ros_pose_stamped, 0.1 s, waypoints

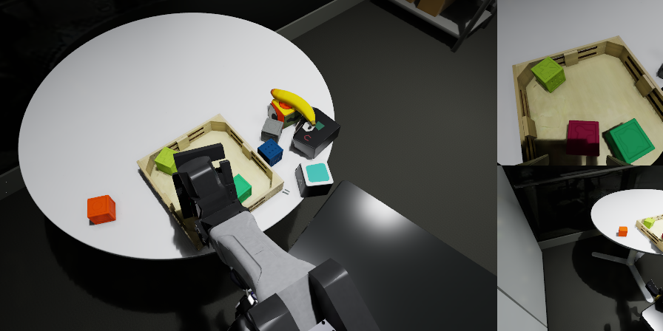R 432 -163 107, 65 -38 -65, -52 -86 -2, 67. Camera 160 12 767, 33 -39 -86, -75 -66 1
pose: {position: {x: 0.4318, y: -0.1632, z: 0.1067}, orientation: {x: 0.875, y: -0.250, z: 0.403, w: 0.101}}
gripper: {position: 0.0671}

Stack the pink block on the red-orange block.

pose: {position: {x: 0.4364, y: -0.1717, z: 0.0934}, orientation: {x: 0.873, y: -0.261, z: 0.398, w: 0.106}}
gripper: {position: 0.0693}
